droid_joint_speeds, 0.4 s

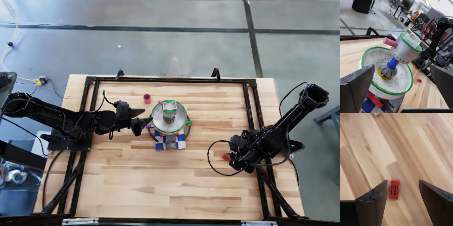R joints 45 59 32 -51 28 70, -65 -281 87, 21 43 -87, 88 -47 -2, 42. L joints -7 62 31 15 -32 -42, 44 106 234, 42 -87 -24, -69 -49 53, 79. Camera -314 6 1024, 42 0 -91, 1 -100 1

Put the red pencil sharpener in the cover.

[0.24, 0.17, -0.02, 0.01, 0.06, 0.36, 0.47, 0.00, 0.00, 0.00, 0.00, 0.00, 0.00, 0.00]
